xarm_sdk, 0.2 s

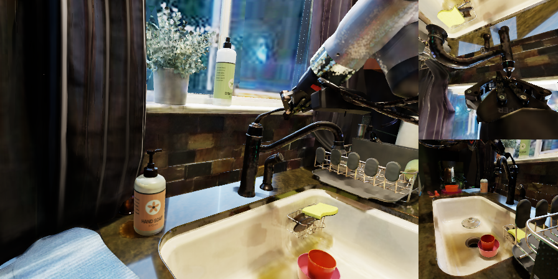R 572 72 274, 71 -23 -66, 32 95 1, 1. Camera 149 608 318, 82 -54 -20, -53 -84 8
arm.set_servo_cartesian([572.1, 72.4, 273.6, 179.3, 48.4, 161.1])
arm.set_gripper_position(6)

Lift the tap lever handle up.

arm.set_servo_cartesian([594.3, 86.5, 292.5, 179.4, 48.5, 161.1])
arm.set_gripper_position(4)
